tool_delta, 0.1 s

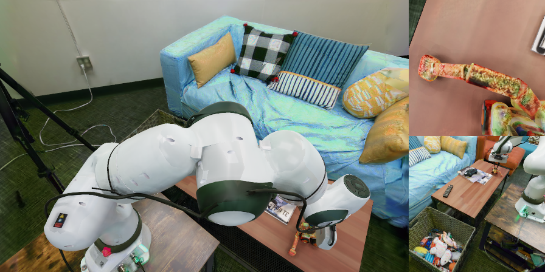R 403 845 304, 0 100 0, 27 0 96, 21. Camera 1382, 0 73 68, 100 0 0

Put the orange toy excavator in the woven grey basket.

R504501448500500500479
